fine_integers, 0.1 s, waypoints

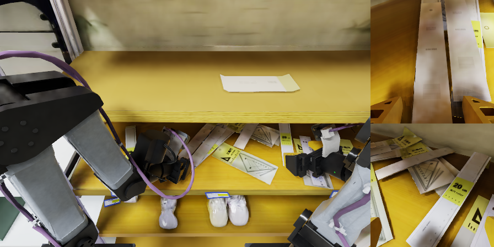R 265 -317 62, 83 40 -39, 43 -90 1, 92. L 273 27 19, 71 -46 -54, -55 -84 -1, 50. Camera -155 6 526, 76 1 -65, 0 -100 -1
26549,-31728,6189,-23733,-5550,-15821,9184,27323,2706,1867,24328,-7401,13450,5043

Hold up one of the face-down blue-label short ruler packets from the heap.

25547,-23728,7189,-22100,-8362,-14397,9300,27278,2604,1909,24358,-7443,13353,4970
